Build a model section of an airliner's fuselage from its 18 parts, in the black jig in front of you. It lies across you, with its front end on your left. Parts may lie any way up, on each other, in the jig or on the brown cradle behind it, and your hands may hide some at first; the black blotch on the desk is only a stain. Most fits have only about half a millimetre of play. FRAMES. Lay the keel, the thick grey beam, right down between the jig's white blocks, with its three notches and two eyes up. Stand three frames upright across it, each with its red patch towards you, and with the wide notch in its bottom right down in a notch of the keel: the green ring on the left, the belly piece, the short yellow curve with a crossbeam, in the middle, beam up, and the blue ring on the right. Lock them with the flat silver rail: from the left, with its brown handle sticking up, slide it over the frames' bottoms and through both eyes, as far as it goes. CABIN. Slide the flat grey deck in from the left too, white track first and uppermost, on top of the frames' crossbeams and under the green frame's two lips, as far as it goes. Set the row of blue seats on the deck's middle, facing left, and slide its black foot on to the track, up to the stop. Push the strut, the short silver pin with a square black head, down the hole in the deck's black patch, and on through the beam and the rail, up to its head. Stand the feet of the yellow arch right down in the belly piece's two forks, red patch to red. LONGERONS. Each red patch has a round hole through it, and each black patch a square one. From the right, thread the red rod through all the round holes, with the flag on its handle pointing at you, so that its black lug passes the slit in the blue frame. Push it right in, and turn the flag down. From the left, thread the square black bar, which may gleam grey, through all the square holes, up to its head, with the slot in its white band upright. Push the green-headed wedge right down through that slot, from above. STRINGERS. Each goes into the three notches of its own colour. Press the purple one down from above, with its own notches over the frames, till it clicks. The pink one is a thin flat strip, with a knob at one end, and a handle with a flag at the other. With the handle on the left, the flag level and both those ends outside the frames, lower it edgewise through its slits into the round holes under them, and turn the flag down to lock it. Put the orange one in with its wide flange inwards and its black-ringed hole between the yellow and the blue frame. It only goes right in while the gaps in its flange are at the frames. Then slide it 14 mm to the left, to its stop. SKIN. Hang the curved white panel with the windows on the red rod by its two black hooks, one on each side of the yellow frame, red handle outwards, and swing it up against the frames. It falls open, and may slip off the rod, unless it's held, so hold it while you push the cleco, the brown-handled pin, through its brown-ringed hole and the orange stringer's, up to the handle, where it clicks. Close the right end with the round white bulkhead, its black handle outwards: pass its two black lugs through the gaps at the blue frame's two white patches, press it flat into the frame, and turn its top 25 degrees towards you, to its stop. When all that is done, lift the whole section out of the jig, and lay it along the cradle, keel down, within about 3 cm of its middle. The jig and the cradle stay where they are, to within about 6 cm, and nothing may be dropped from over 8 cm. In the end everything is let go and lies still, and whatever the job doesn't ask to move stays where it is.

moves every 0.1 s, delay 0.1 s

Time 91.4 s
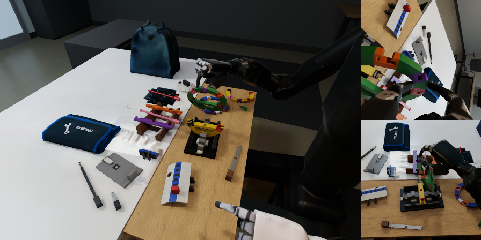C539 R511590394432549446451414484018e604619441 L521608304439549562429431486064e625611255

R497506471481495507490
R497507472482496507490e501507480
R498507480488497503490e499501494
R499512485492497502490
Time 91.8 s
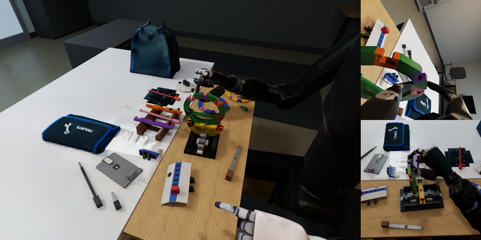C539 R511592384432530433459409501018e605622432 L521608304439549562429431486064e625611255

R498510488492498504490
R498512487492498503490
R499509489495499501490e495496505
R500508495e495494514
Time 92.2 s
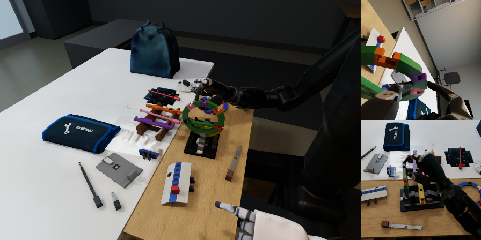C539 R510595381432520429463408509018e604623430 L521608304439549562429431486064e625611255

R500508498
R498507503
R498506502
R500506500e495493512
